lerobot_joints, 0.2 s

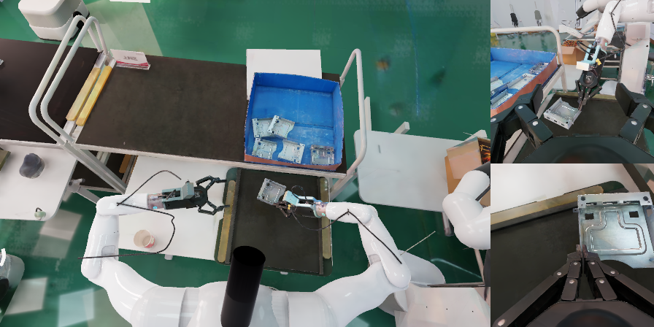R joints 83 -27 -61 80 -65 -66 24, 424 -166 206, 27 65 -71, 93 -36 2, 2. L joints -64 35 24 -73 39 81 -7, 389 46 448, 19 -98 -9, -98 -19 -7, 95. Camera 66 -12 1343, 45 0 -89, 3 -100 2
{"right_j1.pos": 82.9, "right_j2.pos": -26.7, "right_j3.pos": -61.2, "right_j4.pos": 80.2, "right_j5.pos": -65.0, "right_j6.pos": -65.6, "right_j7.pos": 24.3, "right_grip.pos": 2, "left_j1.pos": -63.9, "left_j2.pos": 34.7, "left_j3.pos": 23.5, "left_j4.pos": -73.3, "left_j5.pos": 39.5, "left_j6.pos": 81.3, "left_j7.pos": -6.7, "left_grip.pos": 100}

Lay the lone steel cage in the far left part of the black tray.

{"right_j1.pos": 79.5, "right_j2.pos": -34.4, "right_j3.pos": -62.9, "right_j4.pos": 74.1, "right_j5.pos": -67.6, "right_j6.pos": -61.0, "right_j7.pos": 21.8, "right_grip.pos": 0, "left_j1.pos": -63.9, "left_j2.pos": 34.7, "left_j3.pos": 23.5, "left_j4.pos": -73.3, "left_j5.pos": 39.5, "left_j6.pos": 81.3, "left_j7.pos": -6.7, "left_grip.pos": 100}
